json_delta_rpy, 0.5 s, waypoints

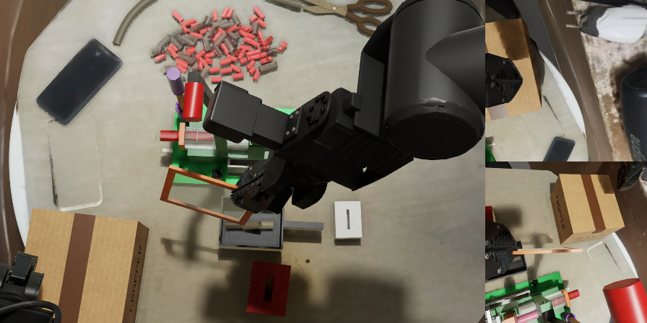R 300 -31 220, -2 45 -89, 88 -42 -23, 4. L 269 264 173, 39 12 -91, 82 -50 29, 0. Camera 176 -3 1005, 20 -4 -98, -20 -98 0

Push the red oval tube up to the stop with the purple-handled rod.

{"right": {"position": {"x": 13.4, "y": -53.9, "z": -19.6}, "rotation": {"roll": -12.6, "pitch": -7.0, "yaw": 12.2}, "grip": 0.00}, "left": {"position": {"x": 0.3, "y": 0.1, "z": -0.1}}}
